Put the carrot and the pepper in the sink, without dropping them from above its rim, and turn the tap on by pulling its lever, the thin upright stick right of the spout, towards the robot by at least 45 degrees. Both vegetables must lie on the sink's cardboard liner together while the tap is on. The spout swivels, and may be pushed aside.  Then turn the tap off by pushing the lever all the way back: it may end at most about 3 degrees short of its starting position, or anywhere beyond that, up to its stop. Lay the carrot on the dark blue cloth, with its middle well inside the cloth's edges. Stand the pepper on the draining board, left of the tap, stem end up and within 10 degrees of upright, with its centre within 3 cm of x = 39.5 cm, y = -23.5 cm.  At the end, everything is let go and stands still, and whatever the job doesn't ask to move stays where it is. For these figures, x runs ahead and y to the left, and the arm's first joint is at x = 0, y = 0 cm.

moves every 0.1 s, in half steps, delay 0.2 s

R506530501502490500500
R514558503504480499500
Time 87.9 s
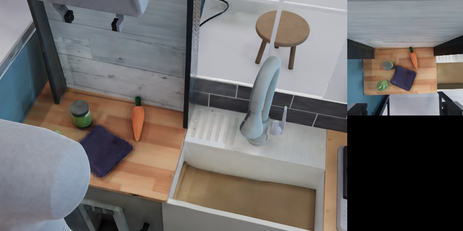C550 R463622405500600500597501474079e434536294

R517574504504474499500
R520594503504470499492
R522604503503466497492
R521602505503468497500
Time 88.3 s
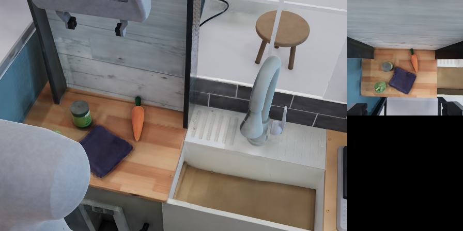C550 R464627406499600503598501481075e435535296

R521606505503468497500
R521608507503470497500
R519604507503472497500
R519608505503476495493
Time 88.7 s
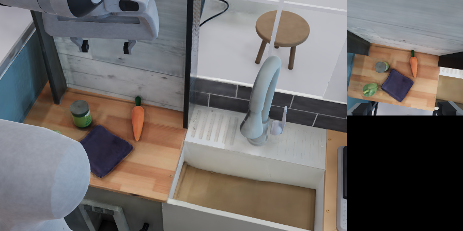C550 R467640406500600505600500495070e438533303

R519610505503480495493
R517604504503482495500
R518608502501486494500
R518610502501490494500
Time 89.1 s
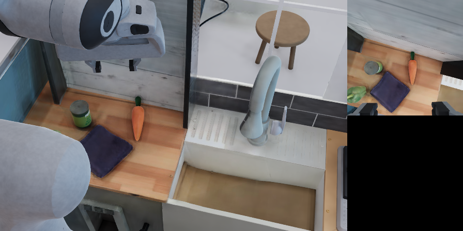C550 R470653407501600508600498505059e442530316

R516606502501492494500
R516606502501496494493
R514600501501498494493
R514590501501500494500
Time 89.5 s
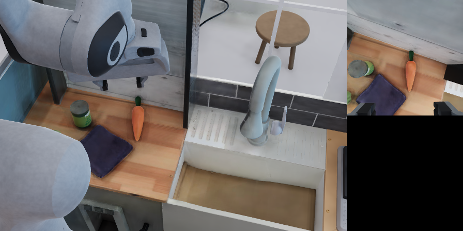C550 R472668407504599511600495508058e447530334

R512578503501500496505
R511564505
R511554507501502496500
R511546507
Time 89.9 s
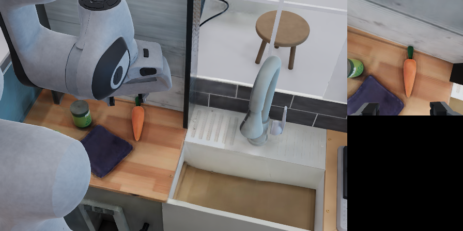C550 R473677407506599512599493508053e450533347

R511540507
R509538506500504498500
R507536506
R507534504500506498500
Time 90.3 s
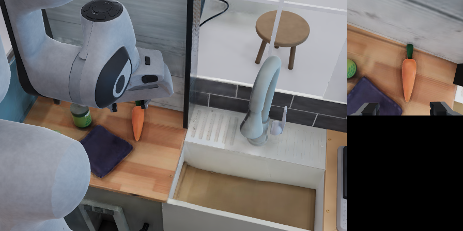C550 R474682407507599512599492508053e452536355

R505534503500506498500
R505528503500506498500
R503522503
R501516504
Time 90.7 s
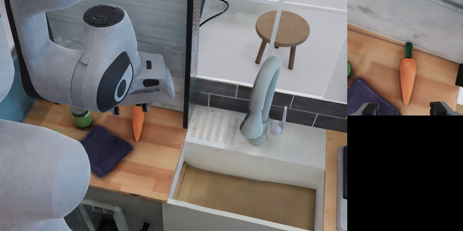C550 R475684407507599512599492508053e453537359

R501514504
R501512504
R501512502
R500512502
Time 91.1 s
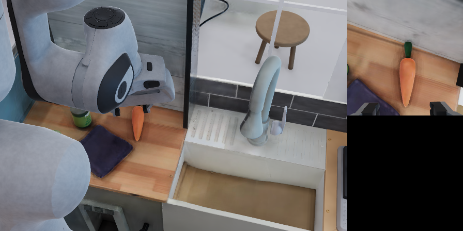C550 R475685408507599512599492507053e453538361

R500510500
R500506500
hold
hold
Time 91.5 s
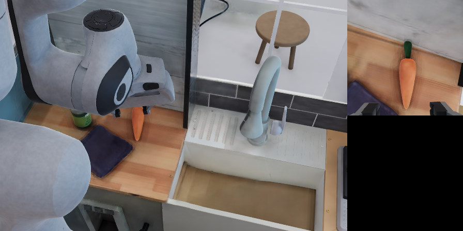C550 R475687408508599512599491506053e453539363

hold
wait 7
R505518505502502500500
R508538510502506500500
R512558511502508500500
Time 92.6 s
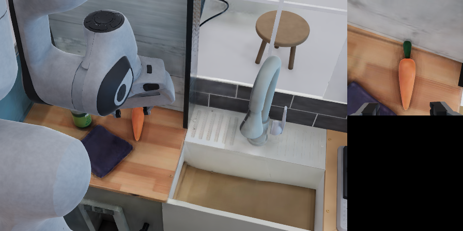C550 R475687408508599512599491505053e453540365

R512576511500508500500
R510580511498506501500
R506578508
R504564507
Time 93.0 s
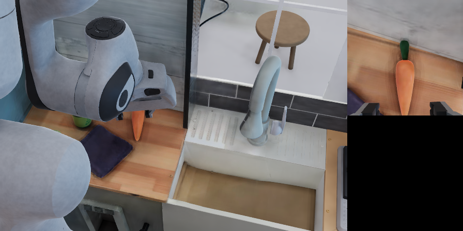C550 R476692409509599513600490502053e455544369

R502552507
R502536507
R501524506
R501516506501502502495
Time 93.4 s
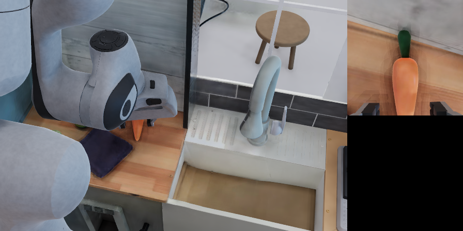C550 R477699409509599512600490502053e457550377

R501512504501502502495
R501510502501502502491
R501510502501502502491
R501510502501500502491
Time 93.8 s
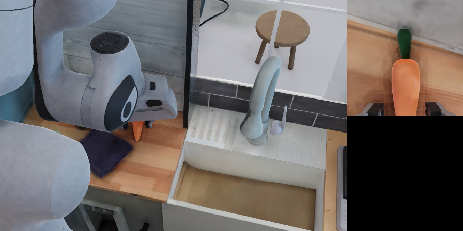C550 R477701409509599512600490501045e458552379

R501508502502500500491
R500506500500500500491
R500502500500498500491
R498502500500498500491
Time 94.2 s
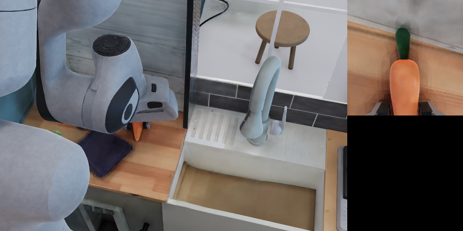C550 R477702410509599513600491500025e459552379

R498502500500498500495
R498502500500498500491
R498502500498498500495
R498502500498498500495
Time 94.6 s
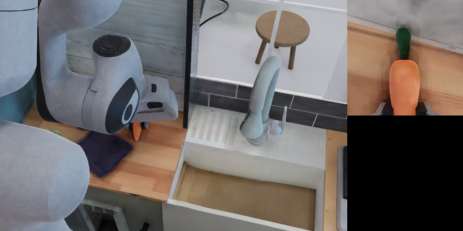C550 R477702410509599513600491500020e459553380

R496466499498498500495
R494428499498498500506
R493420496
R493416496
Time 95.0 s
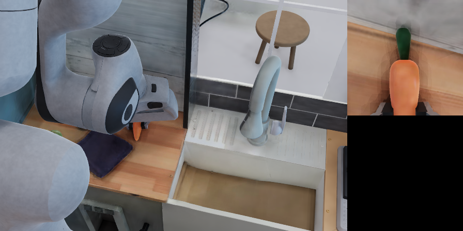C550 R477702410509599513600491500020e459552379

R495428497
R497446495
R497460495
R499468496
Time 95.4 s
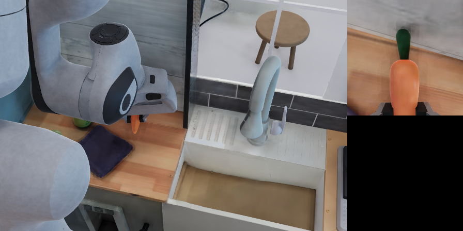C550 R477695410509599512600491501020e457547373

R499472496
R499474496
R499474496
R499480496
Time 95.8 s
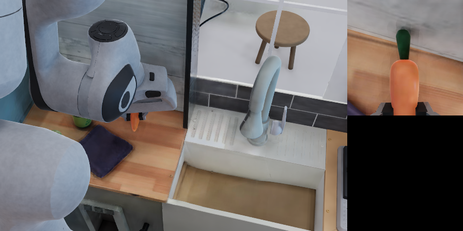C550 R476693410509599512600491501020e455545371

R499486496
R499494496
R499502496
R501506496
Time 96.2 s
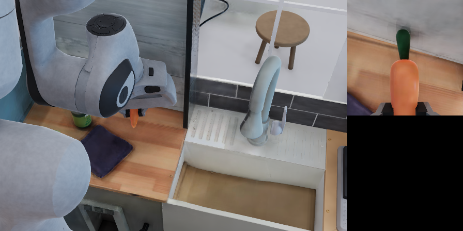C550 R476690410509599512600491501020e454543368

R502506499
R502506500
R501506502
R501506502
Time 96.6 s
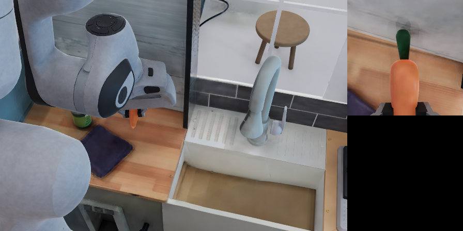C550 R476690409509599512600491501020e454542367

R501506502
R501506502
R501506502
R509502480500510502500
R517496455498520501500
R535492432497530503500
R545486418497534503500
R547480419499534504500
R555474425501534504500
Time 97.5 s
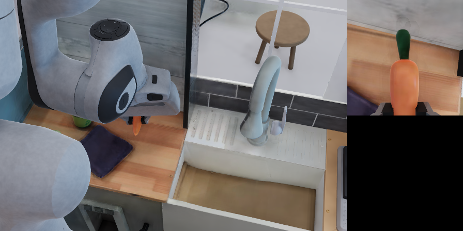C550 R480692402509599508599491492020e456542366

R560472432501530504500
R562472439501528504500
R569476445501522504500
R574478450501518504500
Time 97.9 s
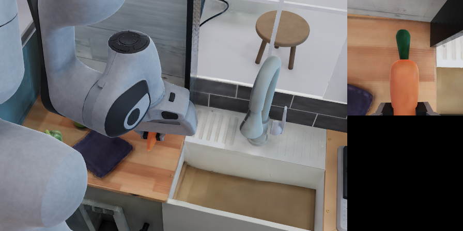C550 R489691393509599506597492478020e461541362

R575480454501514504500
R580486460501510502500
R583490465501508502500
R580492468
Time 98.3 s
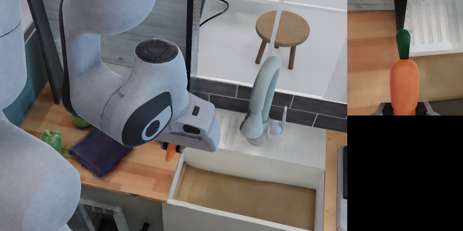C550 R500689384508600504595493468020e467540356

R582502467
R583512465503498503500
R580520466503496503500
R576536465504490501500
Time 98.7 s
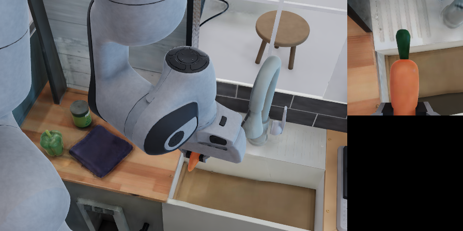C550 R513688378508600504593494464020e474540350

R574548467506484501500
R564564474506484501500
R556578483508484500500
R540592495509488498500
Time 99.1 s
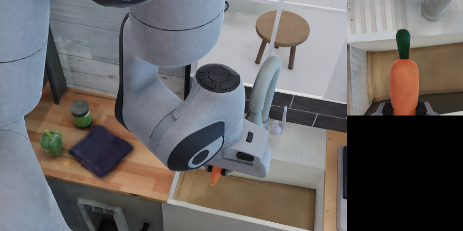C550 R522692372507600505594495468020e482544346

R527604507509492498500
R518606513507494498500
R514604512505496497500
R514594512505496497500
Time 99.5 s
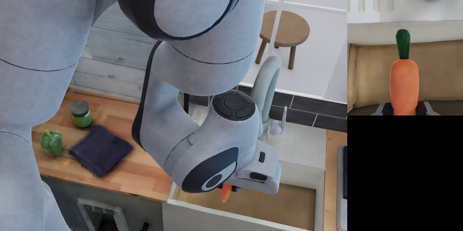C550 R527703369506600507596496472020e494553347

R513582514503496495500
R513568514503498495500
R514548512503498495500
R512538511505500495500
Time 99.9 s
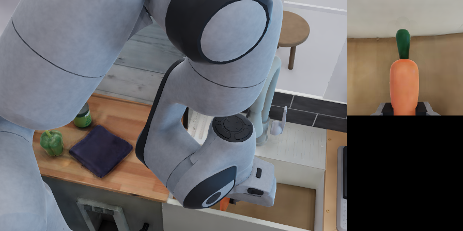C550 R528717369506600507596497473020e504566353

R512530511505500495500
R512526509505502495500
R510524509503502495500
R510520509503502495500
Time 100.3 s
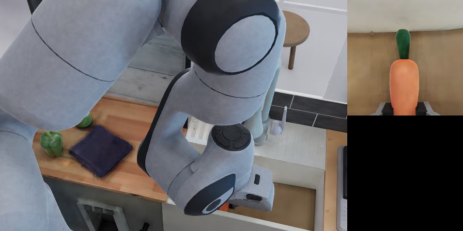C550 R528722369506600507596497474020e506571355

R510520511503502495500
R510520511505502495500
R510518511505502495500
R508514510505502495500
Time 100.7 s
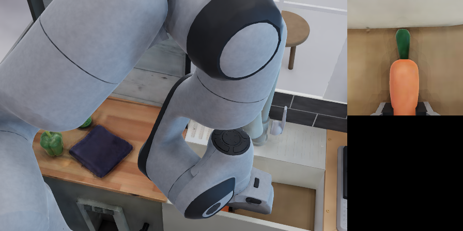C550 R528726369506600507596496474020e508574356

R508508508
R508506508503502497533
R508506508503502497533
R508504510503502497522
